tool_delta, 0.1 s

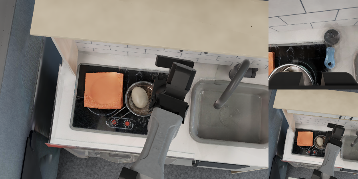R 68 1181 233, -7 89 44, 98 14 -13, 4. Camera 1217, 0 98 22, 100 0 0

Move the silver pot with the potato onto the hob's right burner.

R503499507502502497496
